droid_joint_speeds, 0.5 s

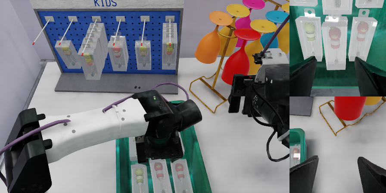R joints 19 51 54 -31 15 9, 285 -246 264, 90 2 -44, 2 -100 0, 65. L joints -61 106 92 -69 -13 -70, 173 -11 128, 26 2 -97, 15 -99 2, 66. Camera -122 -4 751, 65 5 -76, 2 -100 -4

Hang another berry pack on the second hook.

[-0.40, -0.03, 0.10, -0.22, -0.38, -0.19, 0.27, 0.00, 0.02, -0.12, 0.13, 0.01, -0.01, 0.27]
